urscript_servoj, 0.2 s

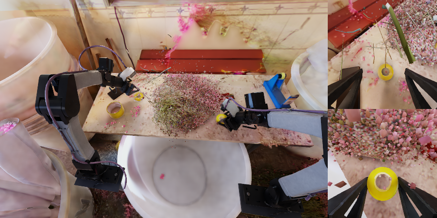R joints 15 95 42 -6 -25 -33, 325 -201 56, 35 53 -77, 82 -57 -2, 59. L joints 4 112 74 -19 33 39, 472 300 107, 49 -51 -70, -72 -70 1, 88. Camera -82 -2 725, 54 14 -83, 14 -99 -7
servoj([0.2535, 1.6531, 0.7292, -0.1026, -0.4415, -0.5801]) # right
rq_move(86) # right
servoj([0.0705, 1.9527, 1.2967, -0.3354, 0.5767, 0.6847]) # left
rq_move(3) # left

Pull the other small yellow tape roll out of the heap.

servoj([0.2489, 1.6264, 0.7320, -0.1097, -0.4687, -0.5998]) # right
rq_move(123) # right
rq_move(0) # left
